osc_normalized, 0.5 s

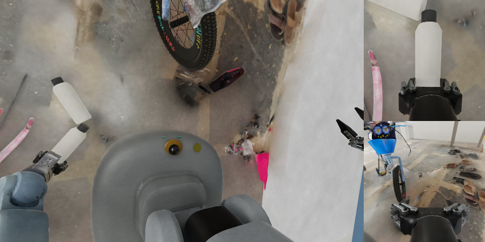R 293 -451 559, 75 31 -59, 37 -93 -3, 104. L 59 430 23, -1 2 -100, -62 -78 0, 64. Camera 298 200 836, -10 -37 -92, 4 -93 37

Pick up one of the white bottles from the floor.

[0.000, 0.000, 0.000, 0.000, 0.000, 0.000, -1.00, 0.007, -0.015, 0.173, 0.000, 0.000, 0.000, 0.56]
